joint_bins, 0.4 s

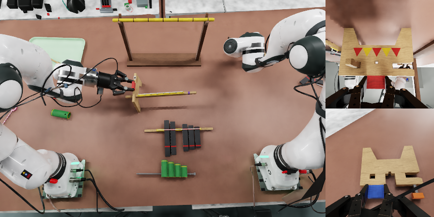R joints 11 38 0 -112 -81 140 139, 648 -508 27, 41 -57 -71, -84 -55 -4, 36. L joints -34 14 15 -144 -97 115 -25, 382 176 146, -4 -92 -39, 100 -5 1, 40. Camera -90 16 1039, 36 1 -93, -3 -100 -2

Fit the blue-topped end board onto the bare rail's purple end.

122 75 132 94 153 138 79 0 128 128 128 128 128 128 128 0
